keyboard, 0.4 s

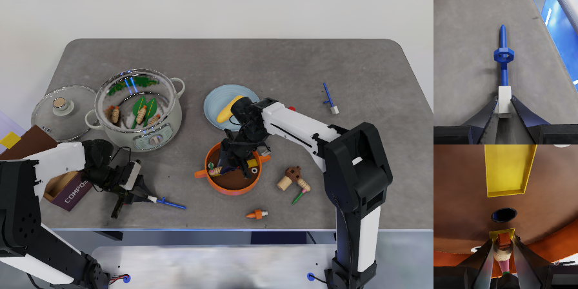R 10 691 293, -53 79 -31, 28 -18 -94, 18. L -194 721 214, 66 73 -17, -24 -1 -97, 11. Camera 739, 0 88 47, 100 0 0

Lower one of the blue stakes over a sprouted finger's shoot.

R> x18 L> r18 x11
